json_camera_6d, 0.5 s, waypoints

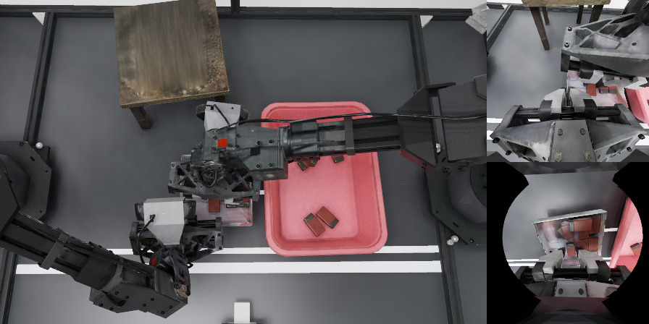R -54 63 752, -7 38 92, 99 10 4, 26. L -115 80 749, -4 -53 85, 100 -5 2, 2. Camera 795, 1 -29 -96
{"right": {"position": [-0.054, 0.063, 0.752], "rotation": [0.074, -0.919, 0.388, 0.994, 0.097, 0.040], "gripper": 0.026}, "left": {"position": [-0.115, 0.080, 0.749], "rotation": [-0.034, -0.849, -0.528, 0.998, -0.052, 0.019], "gripper": 0.002}}

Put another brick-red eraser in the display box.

{"right": {"position": [-0.052, 0.040, 0.704], "rotation": [0.082, -0.921, 0.381, 0.993, 0.109, 0.052], "gripper": 0.027}, "left": {"position": [-0.114, 0.080, 0.749], "rotation": [-0.035, -0.848, -0.530, 0.999, -0.052, 0.017], "gripper": 0.000}}
